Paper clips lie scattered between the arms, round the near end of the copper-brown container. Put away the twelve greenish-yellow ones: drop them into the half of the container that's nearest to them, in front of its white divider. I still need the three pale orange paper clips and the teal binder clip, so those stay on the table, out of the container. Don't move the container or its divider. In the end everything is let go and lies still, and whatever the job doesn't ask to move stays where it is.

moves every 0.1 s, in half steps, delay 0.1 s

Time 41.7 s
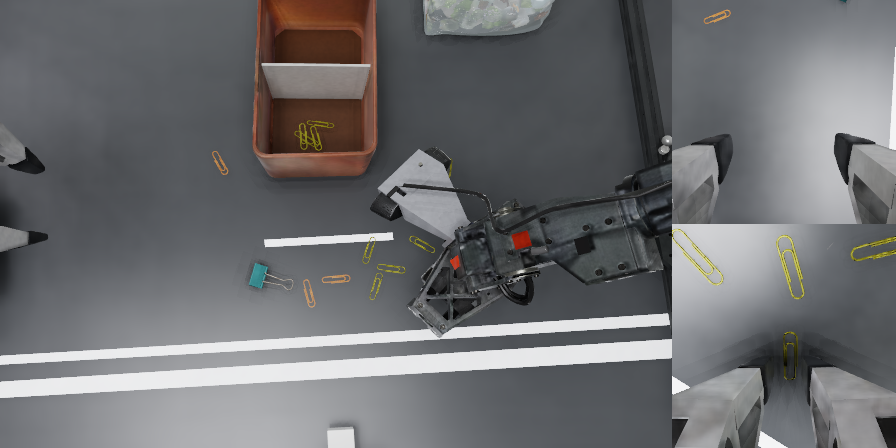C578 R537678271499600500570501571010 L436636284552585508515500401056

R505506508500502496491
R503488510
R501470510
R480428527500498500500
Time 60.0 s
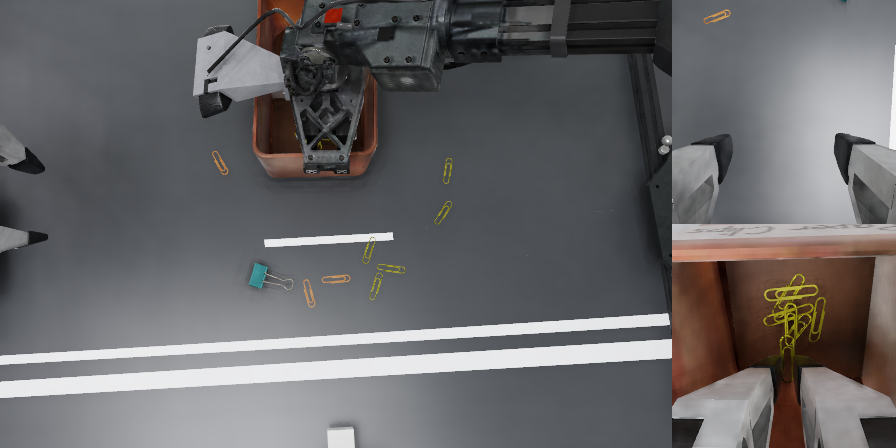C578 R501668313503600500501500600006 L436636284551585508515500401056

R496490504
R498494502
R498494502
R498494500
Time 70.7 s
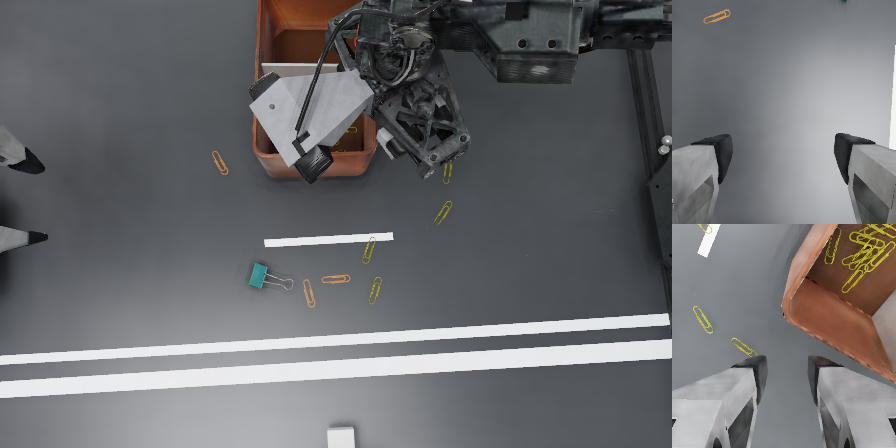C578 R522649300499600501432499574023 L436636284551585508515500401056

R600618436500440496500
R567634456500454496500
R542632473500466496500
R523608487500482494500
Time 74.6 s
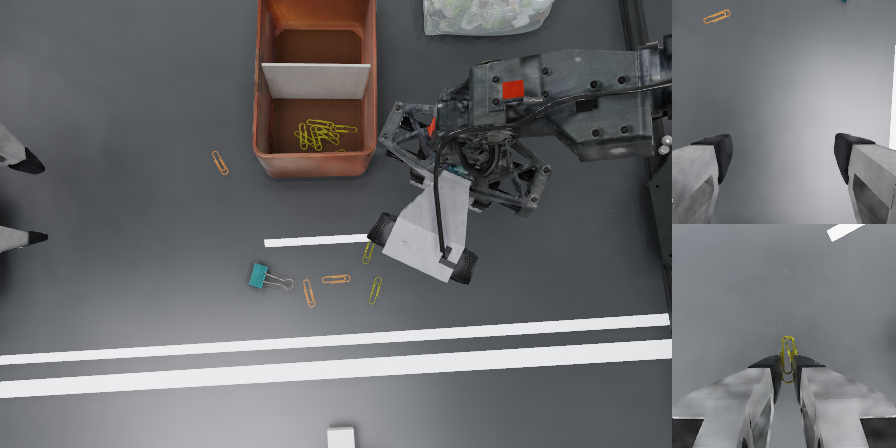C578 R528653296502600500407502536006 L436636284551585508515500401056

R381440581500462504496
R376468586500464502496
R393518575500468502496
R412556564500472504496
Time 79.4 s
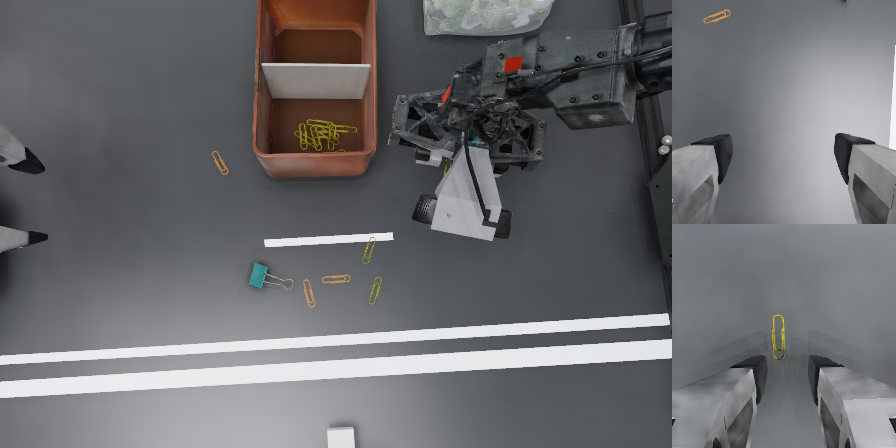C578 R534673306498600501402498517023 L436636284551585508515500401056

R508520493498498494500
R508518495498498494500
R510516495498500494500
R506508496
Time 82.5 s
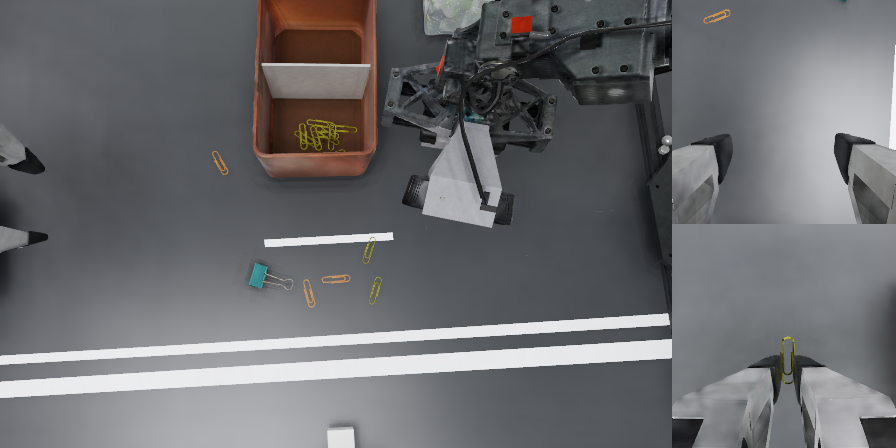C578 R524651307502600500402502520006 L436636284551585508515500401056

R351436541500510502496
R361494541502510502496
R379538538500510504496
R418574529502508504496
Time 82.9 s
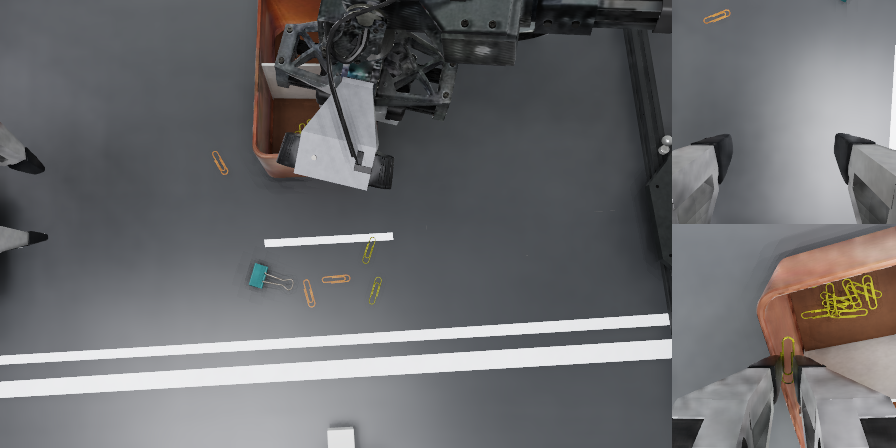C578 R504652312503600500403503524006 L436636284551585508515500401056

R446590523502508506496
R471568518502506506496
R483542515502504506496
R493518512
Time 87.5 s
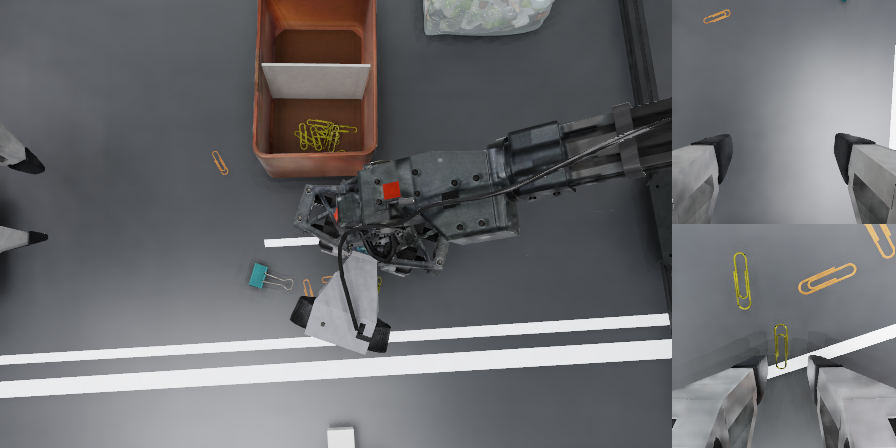C578 R511675281500600501405500530023 L436636284551585508515500401056

R504504498
hold
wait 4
R500512502
R504524502
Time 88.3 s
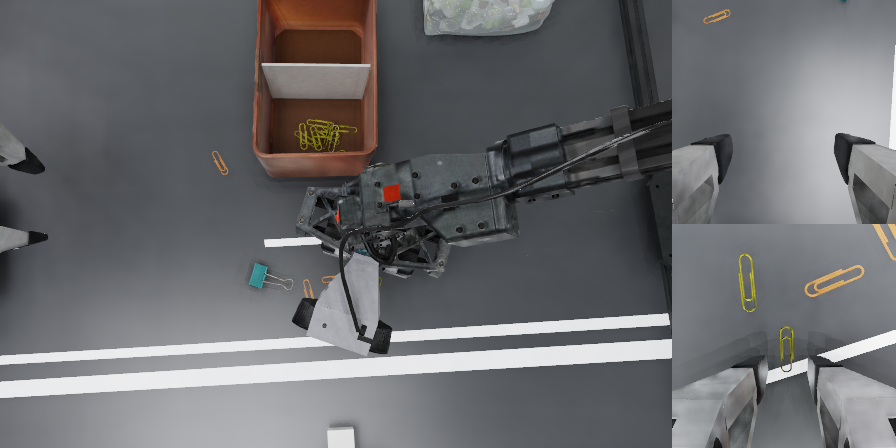C578 R512677281501600501405501530023 L436636284551585508515500401056

R502522500
R500518500
R498508502
R498512502
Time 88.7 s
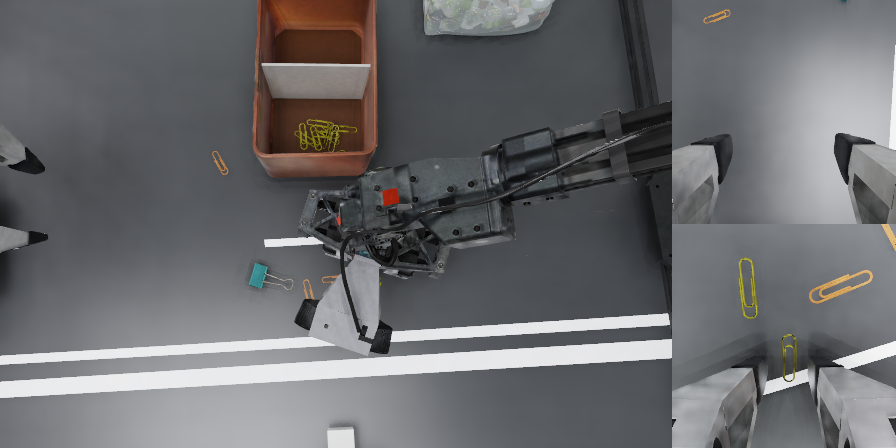C578 R512678281501600501405500530023 L436636284551585508515500401056

R498510500500500502495
R500512500500500500495
R498510502500500500487
R500510502500500500489
R500508502500500500485
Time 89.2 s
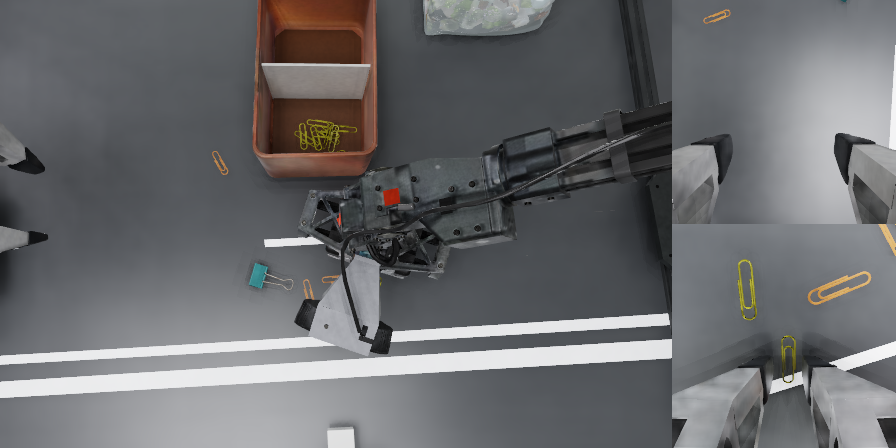C578 R512678281500600501405500530008 L436636284551585508515500401056

R500508502500500500490
R504482504
R504460504
R497408516500494500500
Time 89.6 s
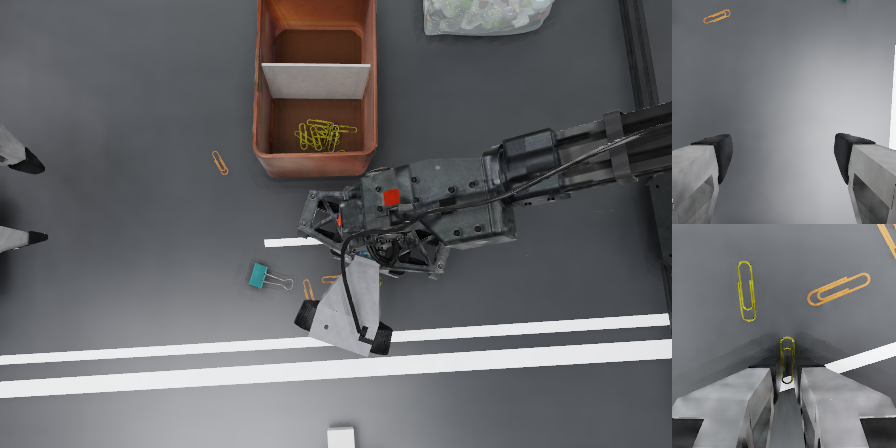C578 R513677281503600501404502529006 L436636284551585508515500401056

R486356527500488502496
R471324552500482506496
R463320574499480508496
R453356609499480508496
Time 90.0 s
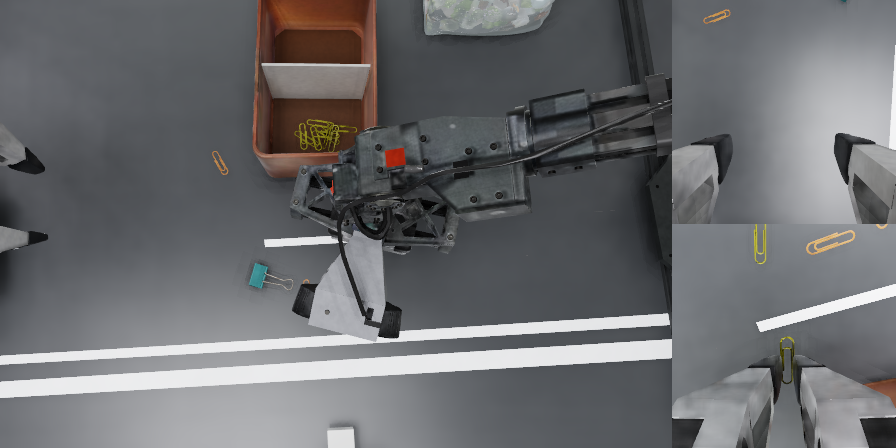C578 R509654289503600501402503518006 L436636284551585508515500401056

R445390637500480506496
R449468637500482506496
R456534623500482504496
R469582580502484502496
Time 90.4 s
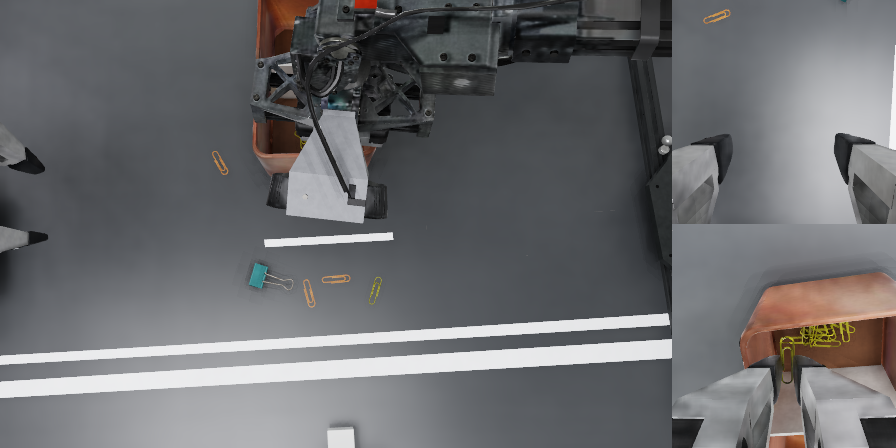C578 R502651309502600500400502507006 L436636284551585508515500401056

R477598547502488504496
R487574517502492504496
R496550506
R500518504
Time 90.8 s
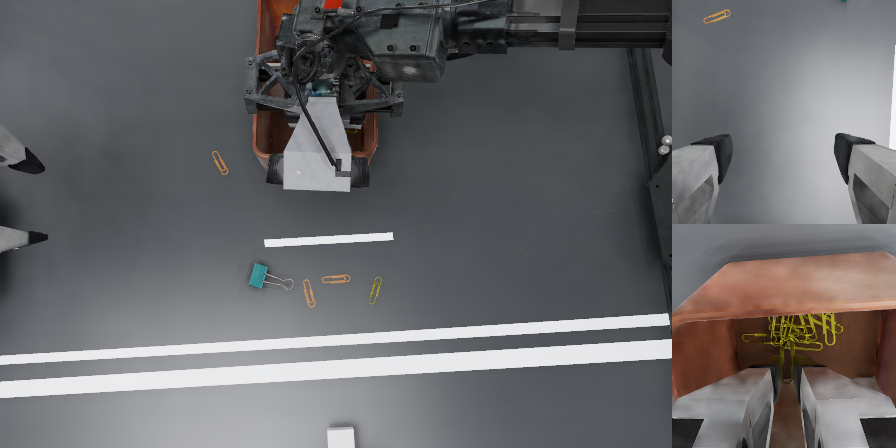C578 R499667314501600501400501502006 L436636284551585508515500401056

hold
R502490504
R502490502
R502488504
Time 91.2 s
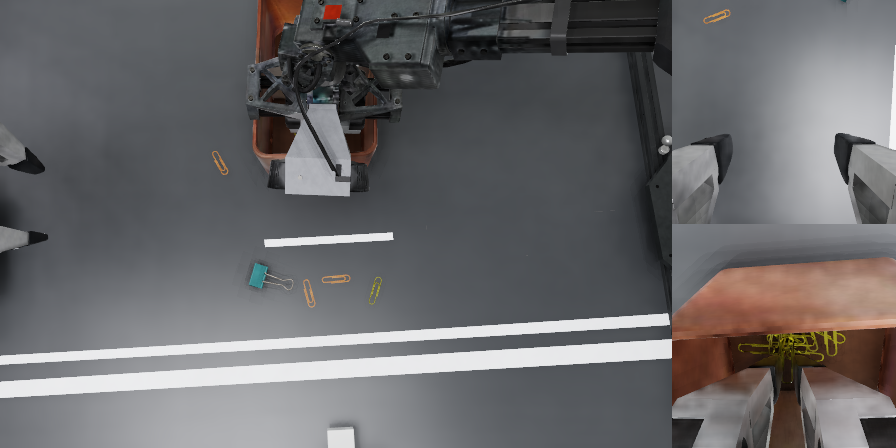C578 R499668314501600501400501502006 L436636284551585508515500401056

R500488502
R500488502
R498490502
R498488504
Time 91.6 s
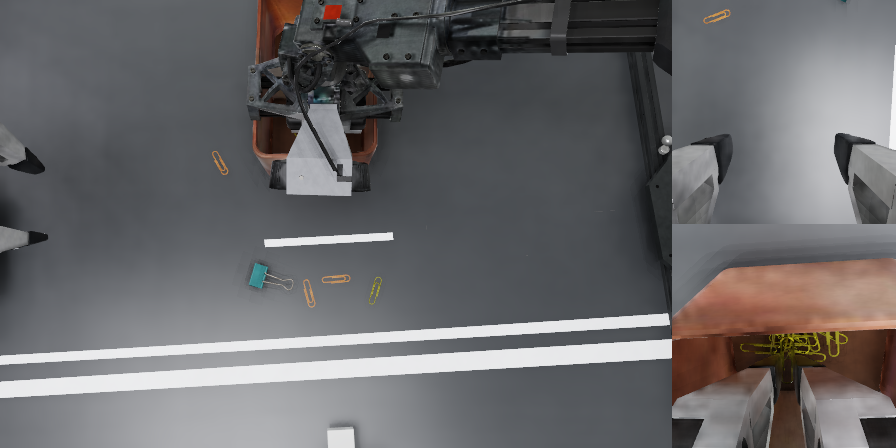C578 R500667314501600501400501501006 L436636284551585508515500401056

R498490504
R498494502
R498496500
R498496500
hold
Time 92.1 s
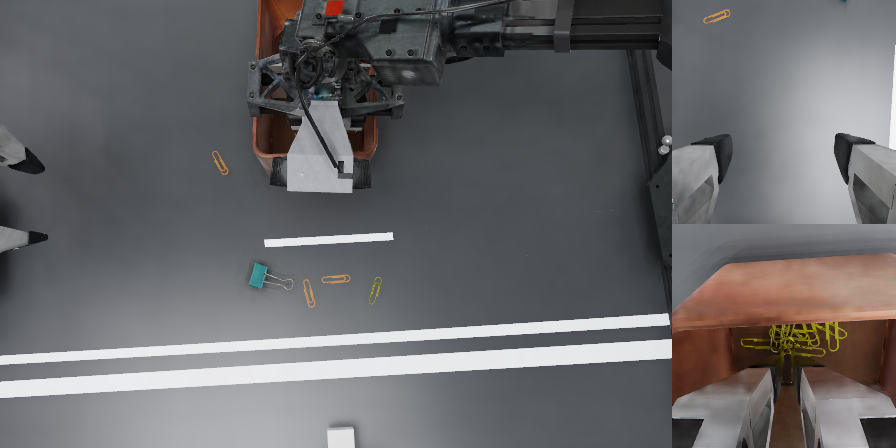C578 R500667315501600501400501501006 L436636284551585508515500401056

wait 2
R498476498500500500514
R500454498500500500508
R503408480500504500505
R506374462500510502500
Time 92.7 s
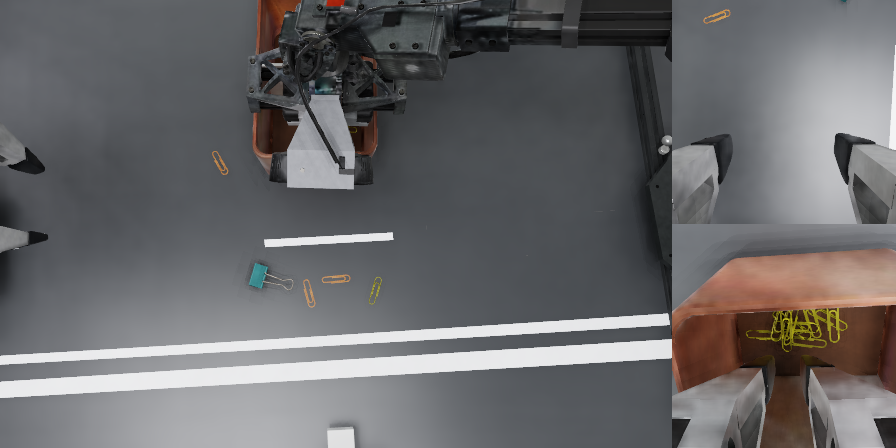C578 R500660315502600501400502502014 L436636284551585508515500401056

R519396419500516502510
R528436378500516502510
R538502348498516500507
R546550339498518498500
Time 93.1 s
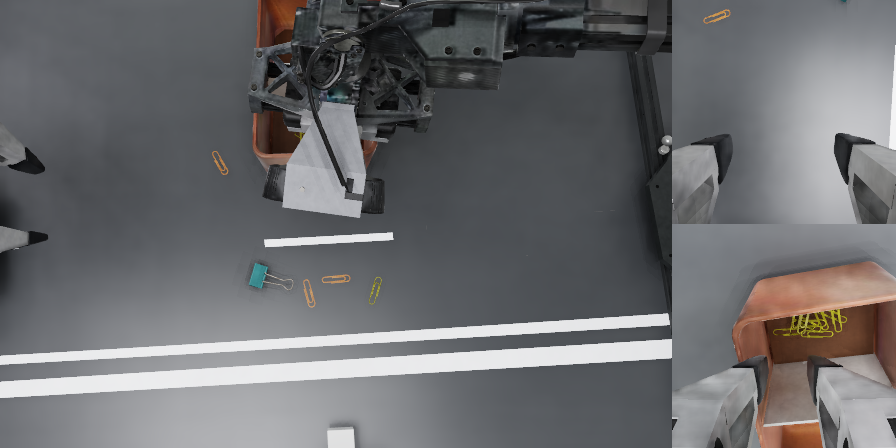C578 R505645298500600501401499514023 L436636284551585508515500401056

R545592355498520496500
R545610365498518498500
R535622398498514498500
R527628426500512496500
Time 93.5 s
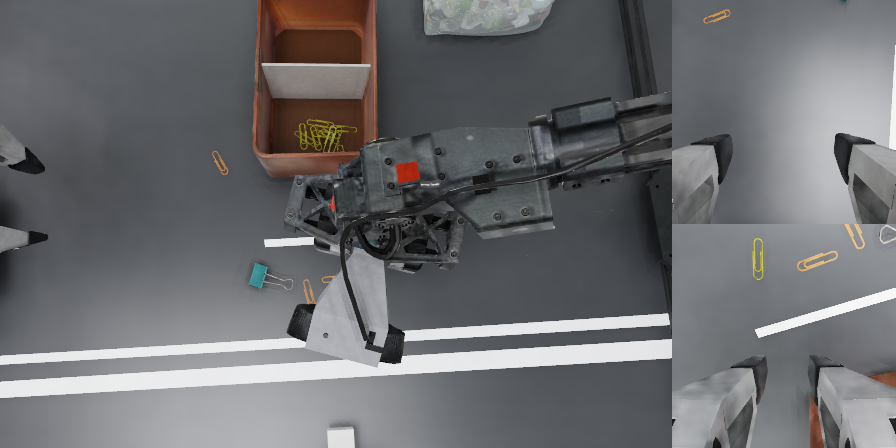C578 R512662273498600501403498526023 L436636284551585508515500401056

R521612461500508494500
R515588485500504494500
R510556495
R510536497
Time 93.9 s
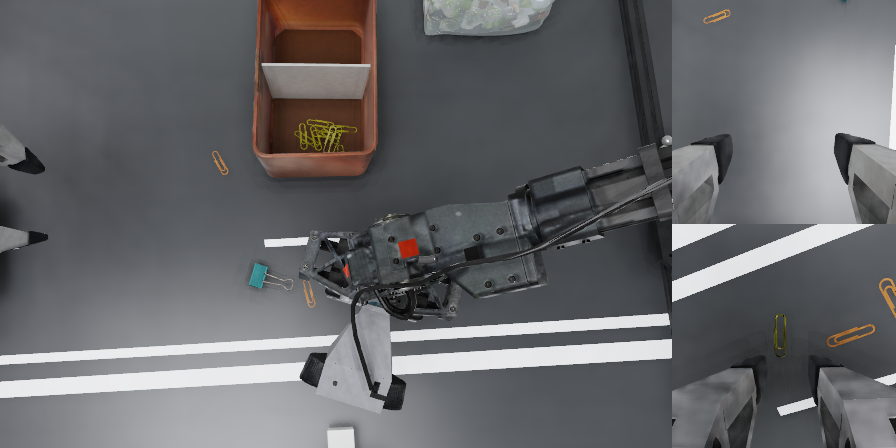C578 R512672269498600501404498527023 L436636284551585508515500401056

R510526499500502494500
R510524499500502494500
R512524499500502494500
R510524499500502494500
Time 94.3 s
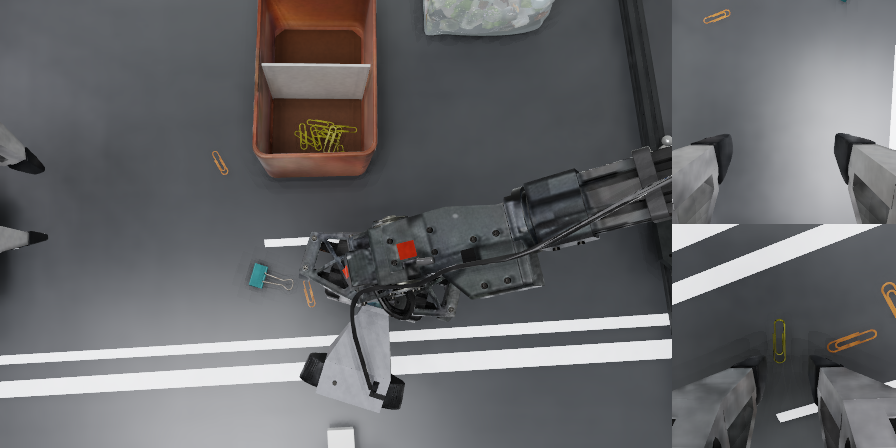C578 R513674270499600501404499528023 L436636284551585508515500401056

R508518499
R506512500
R502504500
hold
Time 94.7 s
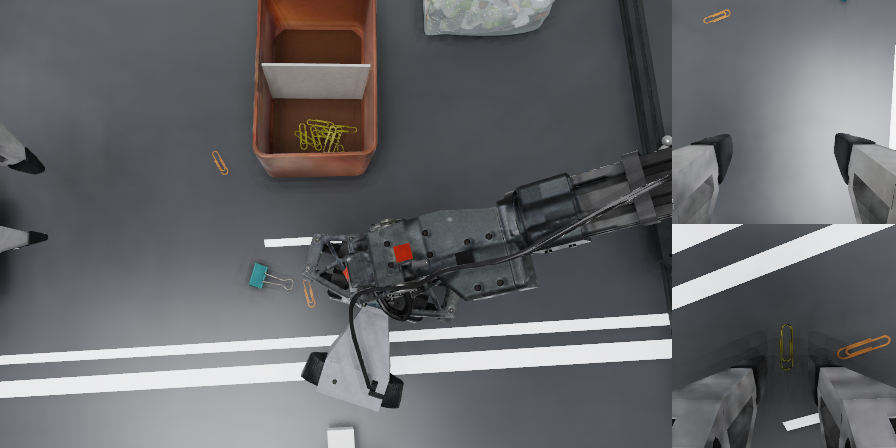C578 R514675270501600501404500528023 L436636284551585508515500401056

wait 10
R500510500
R502522500
R500524500
R502520500
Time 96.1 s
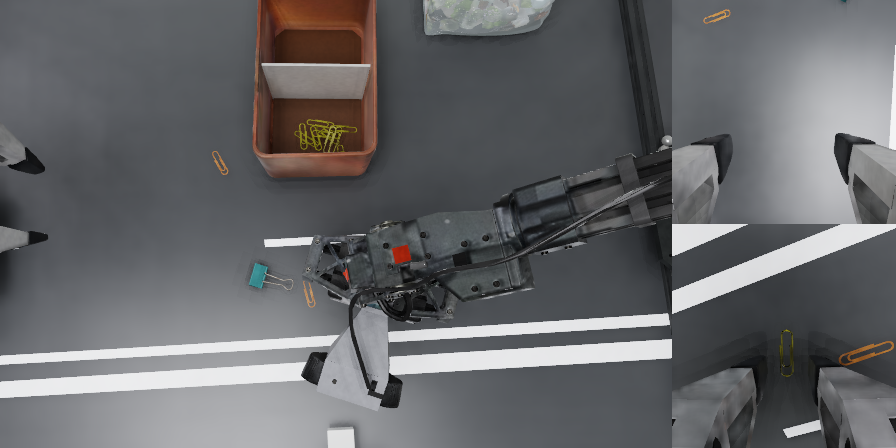C578 R514678270500600501404500528023 L436636284551585508515500401056

R502514502
R502510500
R502510502500500500494
R500508500500500500494
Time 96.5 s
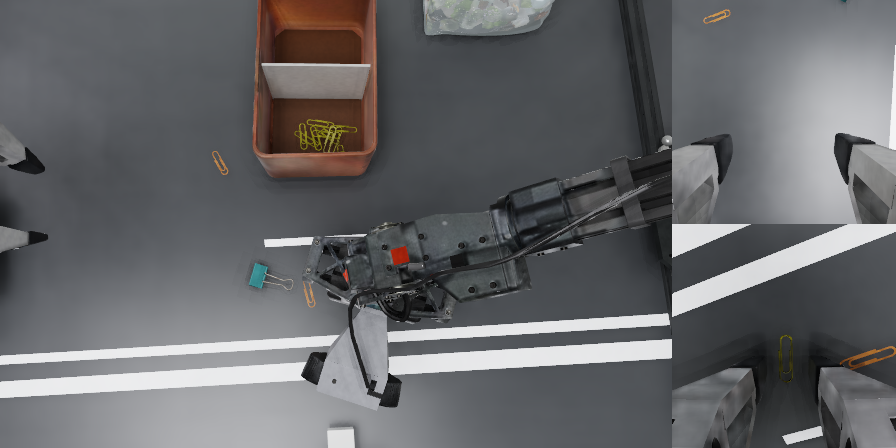C578 R514678269500600501404500528021 L436636284551585508515500401056

R500508500500500500487
R502510500500500498490
R502510502500500498485
R502504502500500500490
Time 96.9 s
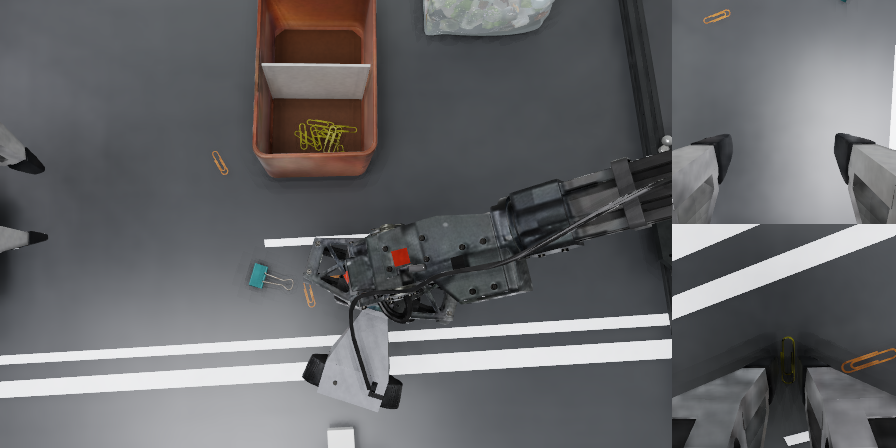C578 R514678269501600501404500528006 L436636284551585508515500401056

R500488506
R499468510
R488428533
R474388556
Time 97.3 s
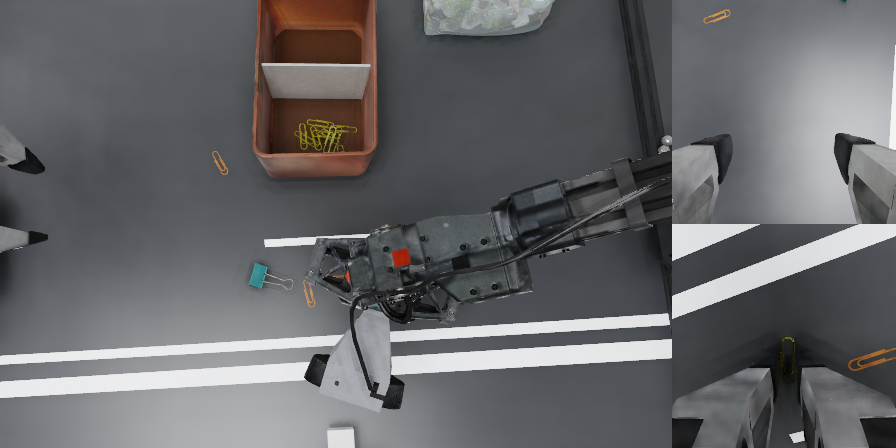C578 R515676270503600501404503528006 L436636284551585508515500401056

R456366589500502506496
R453366611500502506496
R448374621500500506496
R450380627
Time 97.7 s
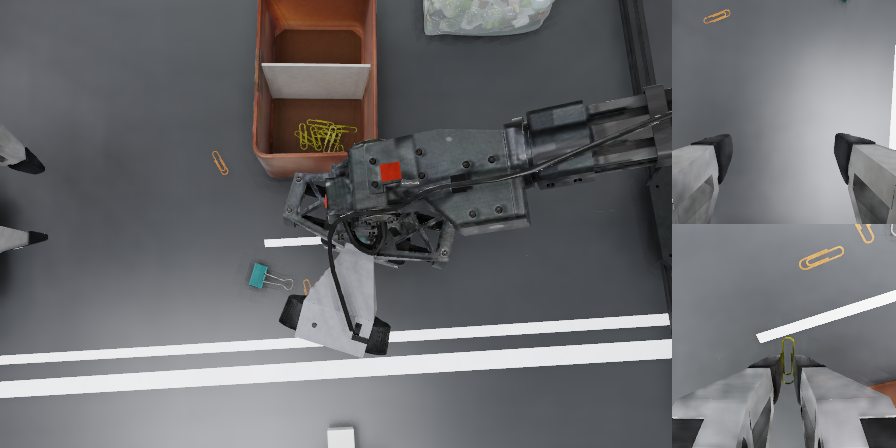C578 R507654288503600501404503527006 L436636284551585508515500401056

R450408629
R449438631
R459510614
R464562594
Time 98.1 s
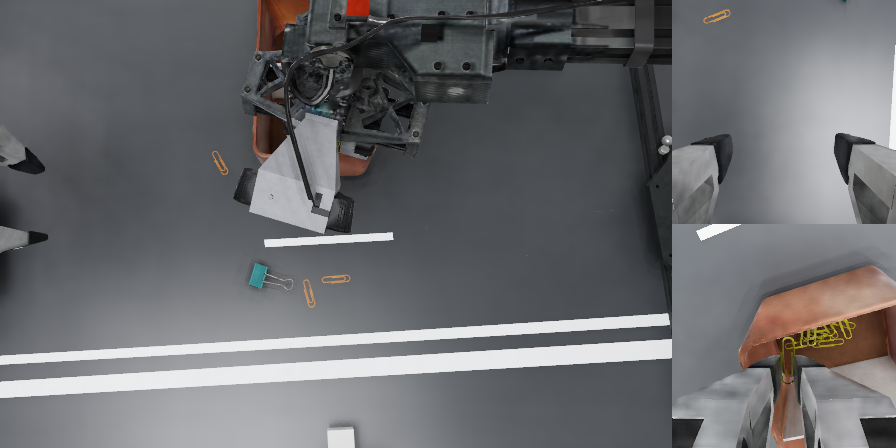C578 R500649309502600500404502528006 L436636284551585508515500401056

R474594558
R482600531
R491578515
R497556510
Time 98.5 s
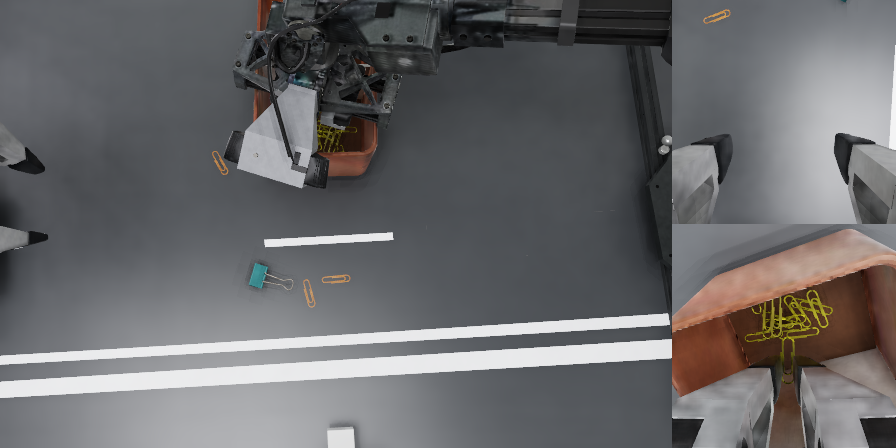C578 R497663314501600500404501528006 L436636284551585508515500401056

R500524506
R502508506
R502502506
R501500508
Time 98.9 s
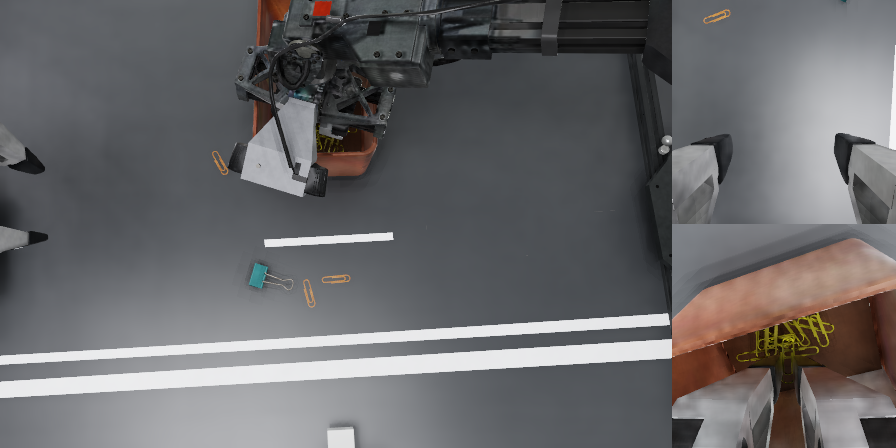C578 R497666314501600500404501528006 L436636284551585508515500401056

R500500506
R502500506
R502496506
R500498500
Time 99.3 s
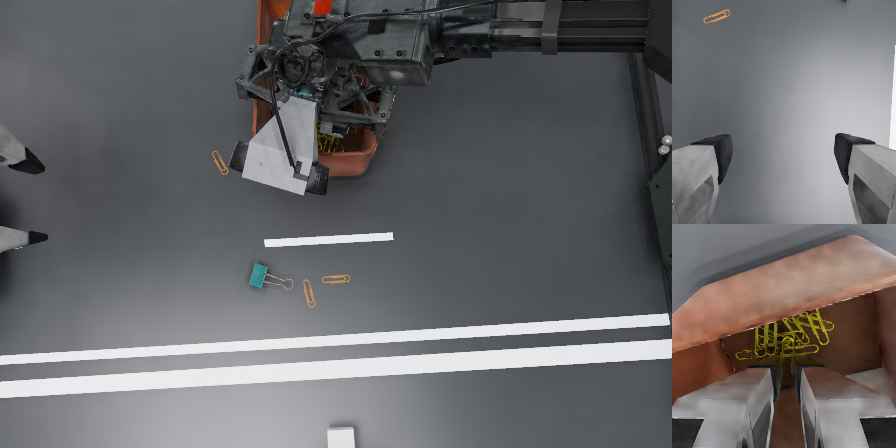C578 R498667315501600500404501528006 L436636284551585508515500401056

hold
hold
R500478500500498500514
R500460500500498500508
R504410500500500502505
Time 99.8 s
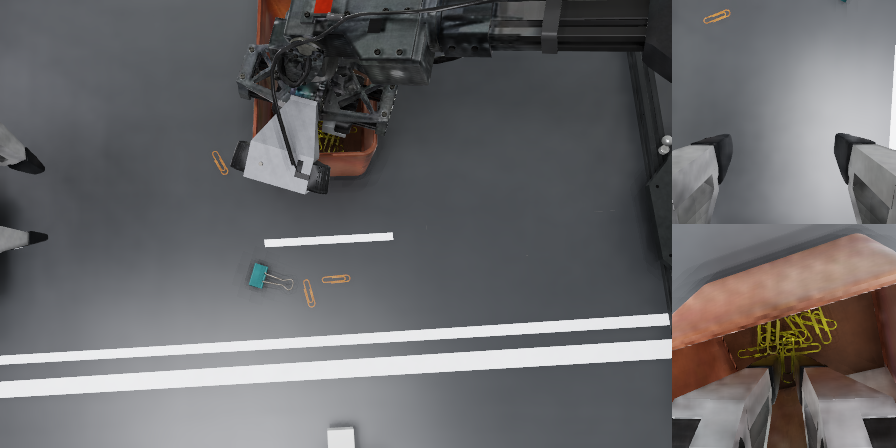C578 R499665314504600500404504527014 L436636284551585508515500401056

R502362500
R518364497501500508540
R534388494502500506540
R573434489502500506532
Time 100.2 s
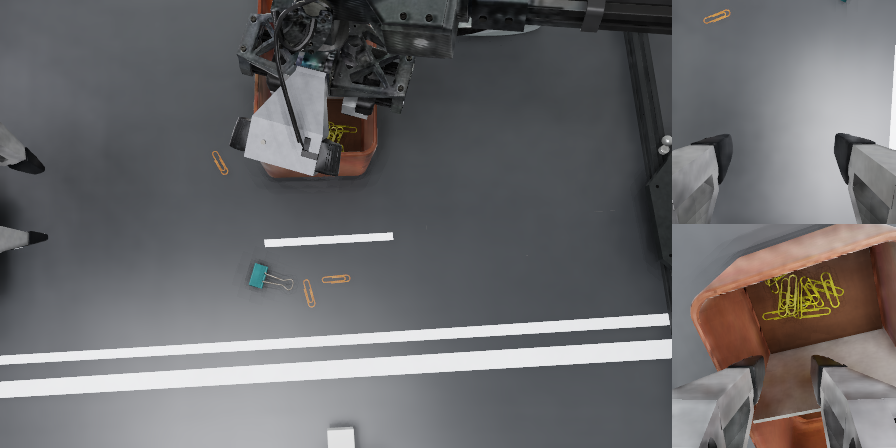C578 R502648314502600500404502527045 L436636284551585508515500401056

R609466481500500504513
R638486479
R652492476
R644496477
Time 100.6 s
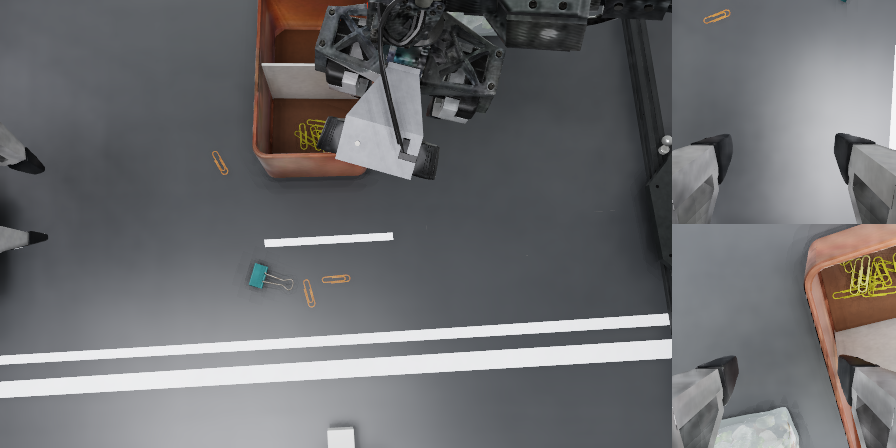C578 R527643310501600500404501527057 L436636284551585508515500401056

R632500478
R591502484
R561504490
R528506494
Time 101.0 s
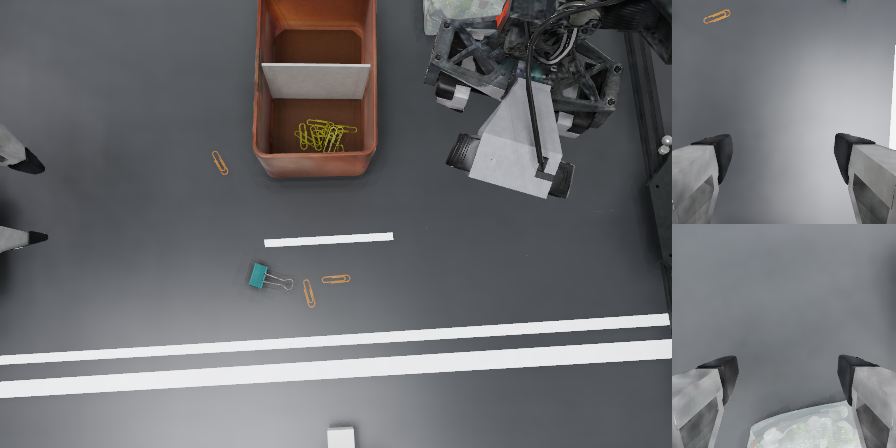C578 R542643308500600501404500527057 L436636284551585508515500401056

R512506497
R504504500
hold
R500504498
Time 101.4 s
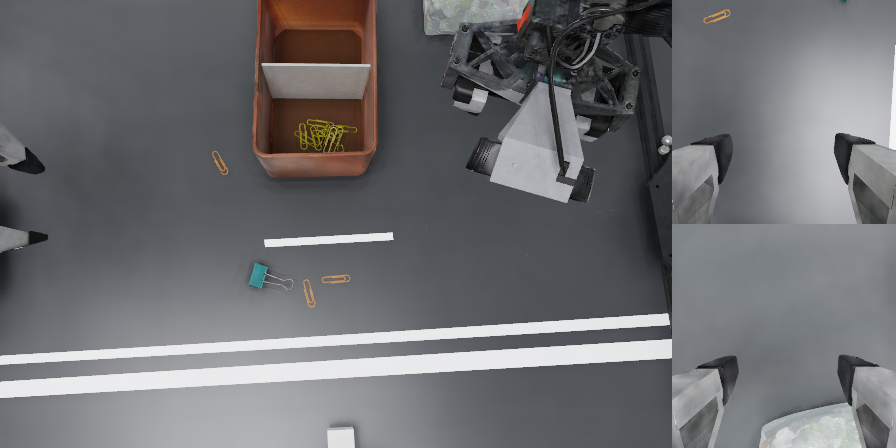C578 R544643307500600500404500527057 L436636284551585508515500401056

R500504500
R498504500
hold
hold
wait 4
